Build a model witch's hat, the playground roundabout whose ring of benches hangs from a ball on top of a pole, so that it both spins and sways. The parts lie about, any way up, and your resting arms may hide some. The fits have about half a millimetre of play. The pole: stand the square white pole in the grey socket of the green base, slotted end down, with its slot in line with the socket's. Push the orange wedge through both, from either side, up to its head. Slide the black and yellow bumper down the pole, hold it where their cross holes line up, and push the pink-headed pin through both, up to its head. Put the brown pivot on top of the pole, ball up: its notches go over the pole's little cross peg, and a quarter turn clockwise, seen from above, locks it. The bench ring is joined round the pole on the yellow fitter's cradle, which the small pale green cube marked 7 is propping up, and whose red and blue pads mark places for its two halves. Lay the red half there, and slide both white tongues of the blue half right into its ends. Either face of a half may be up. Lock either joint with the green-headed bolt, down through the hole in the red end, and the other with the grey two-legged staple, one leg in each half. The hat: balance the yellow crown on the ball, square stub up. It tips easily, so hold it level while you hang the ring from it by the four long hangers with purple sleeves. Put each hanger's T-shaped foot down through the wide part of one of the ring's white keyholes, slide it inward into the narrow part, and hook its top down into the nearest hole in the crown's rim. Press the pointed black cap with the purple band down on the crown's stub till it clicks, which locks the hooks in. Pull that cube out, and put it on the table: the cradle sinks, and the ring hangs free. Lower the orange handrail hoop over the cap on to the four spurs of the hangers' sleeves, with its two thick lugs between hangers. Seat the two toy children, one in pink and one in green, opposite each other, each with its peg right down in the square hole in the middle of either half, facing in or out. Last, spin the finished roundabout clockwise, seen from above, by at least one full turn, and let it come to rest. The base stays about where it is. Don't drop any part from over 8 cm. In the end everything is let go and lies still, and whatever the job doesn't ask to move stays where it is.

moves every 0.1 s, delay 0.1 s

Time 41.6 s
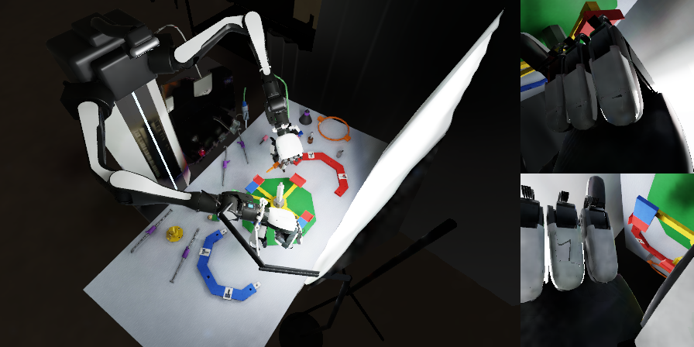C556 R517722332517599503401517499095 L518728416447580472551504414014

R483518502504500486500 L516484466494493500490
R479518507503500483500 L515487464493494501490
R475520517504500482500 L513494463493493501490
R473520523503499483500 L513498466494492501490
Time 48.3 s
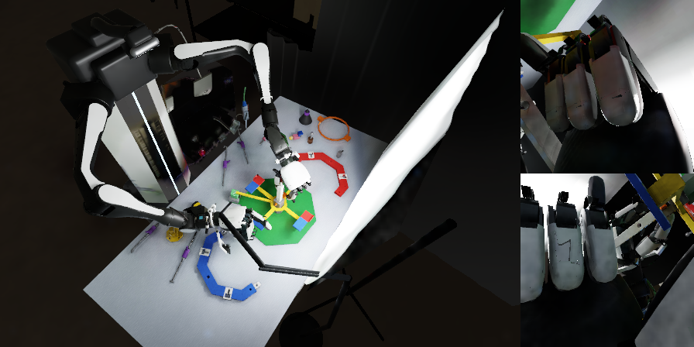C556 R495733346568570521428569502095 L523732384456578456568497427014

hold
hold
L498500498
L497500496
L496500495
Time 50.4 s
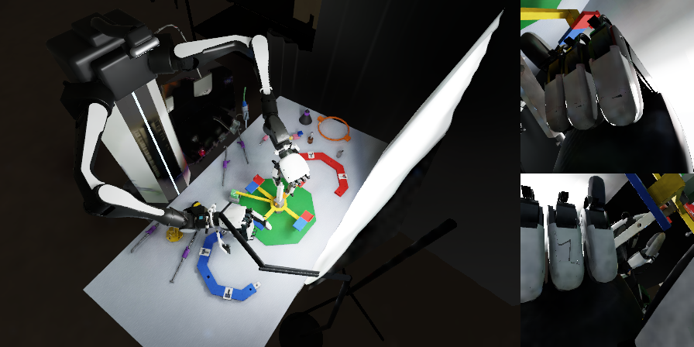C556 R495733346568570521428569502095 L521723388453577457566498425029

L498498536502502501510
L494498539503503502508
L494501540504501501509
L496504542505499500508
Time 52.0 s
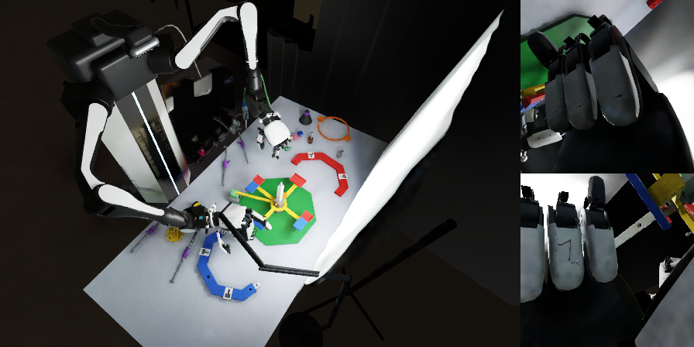C556 R495733346568570521428569502095 L508735440457582462573506431048

L490506537501498499507
L493509536500498500510
L497513536500498500509
L500515534500497499507
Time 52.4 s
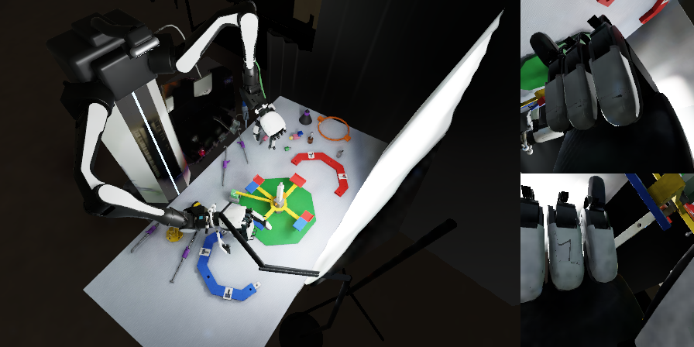C556 R495733346568570521428569502095 L506737453459581459575505434053

L498512523501498500506
L499510519500499500505
L501508517500499500505
L502508518
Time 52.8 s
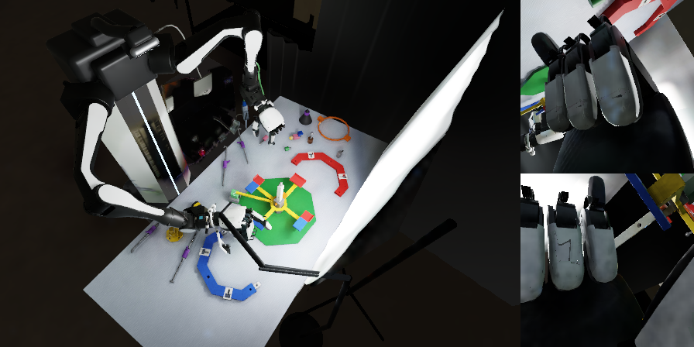C556 R495733346568570521428569502095 L505741462460581458577505436055

L500507515
L501506512500499500500
L501505510
L501504509
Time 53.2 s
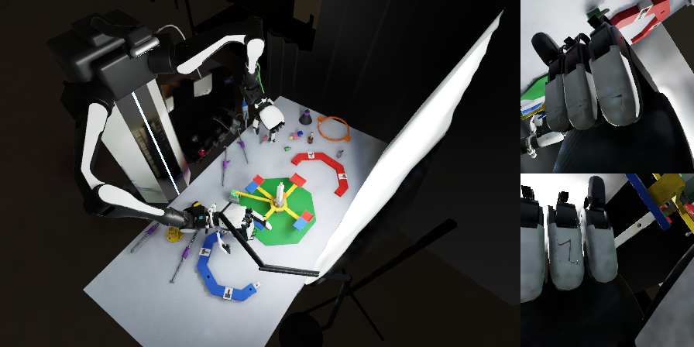C556 R495733346568570521428569502095 L505743467460581457578505437055

L501504509
L501504509
L501504508500499500500
L500502505
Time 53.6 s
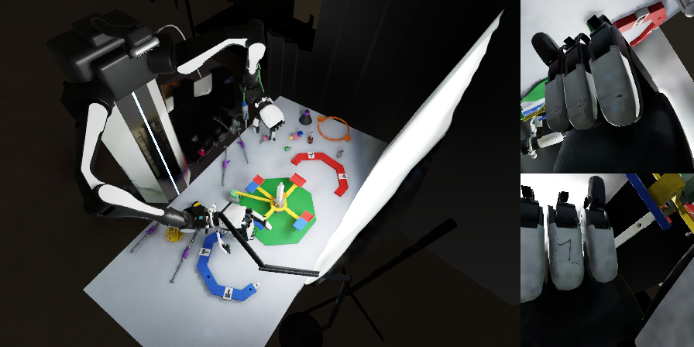C556 R495733346568570521428569502095 L506744470460581457578505438055

L500501502
hold
hold
hold
L503498501498498499486
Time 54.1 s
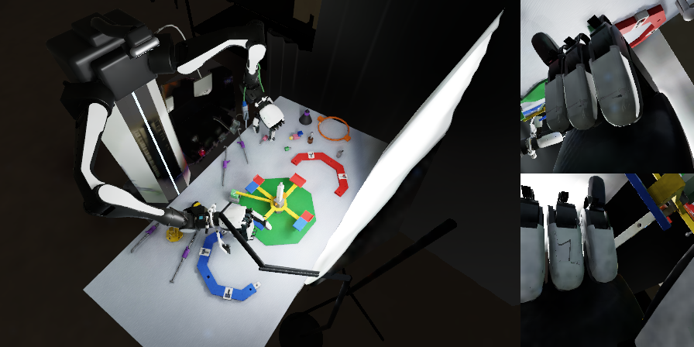C556 R495733346568570521428569502095 L506745470460581456578505438055

L504496500495496499486
L505498501494496499481
L505502502494496499485
L503507502497498500489
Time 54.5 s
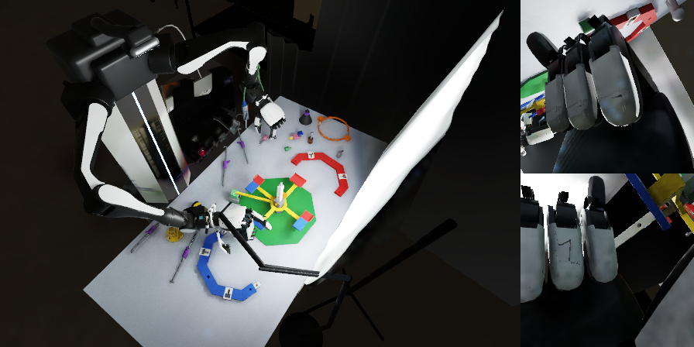C556 R495733346568570521428569502095 L507744470463578449581500442041

L500509501499500500495
L500509500
L499508499
L499508498
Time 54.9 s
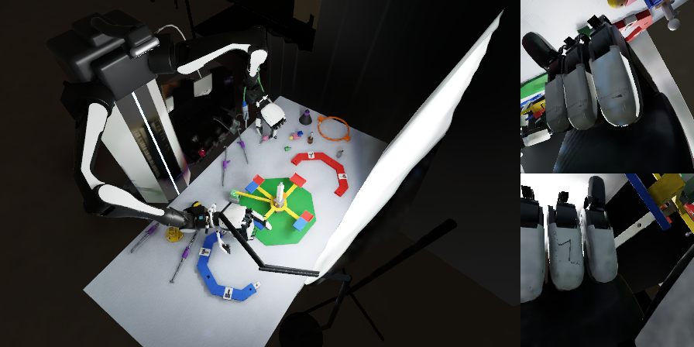C556 R495733346568570521428569502095 L508746471464577447582499443034

L499508499
L500505499
L500503500
L500502499500500500467
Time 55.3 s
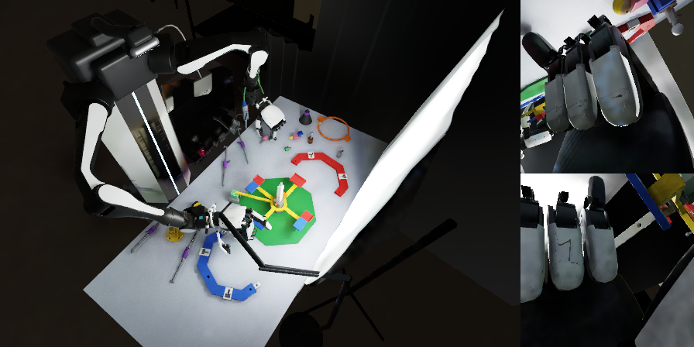C556 R495733346568570521428569502095 L508748471464577447582499443034

L500502499500500500467
L503501499500499499481
L505500498500499499486
L505500498500499499486
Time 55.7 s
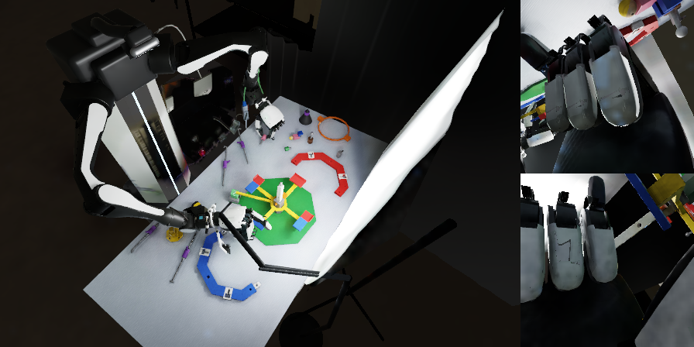C556 R495733346568570521428569502095 L506749471462577448582501442017

L505500498499499498486
L505500498
L505500498
L505500498
